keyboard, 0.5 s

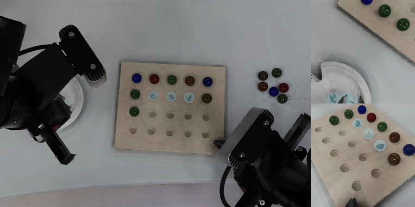R 80 674 153, -69 49 53, 61 0 79, 0. L -130 647 203, 33 91 26, 59 1 -81, 13. Camera 691, -1 95 30, 100 1 0

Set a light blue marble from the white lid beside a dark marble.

L> d99 f13 s2 e4 x5
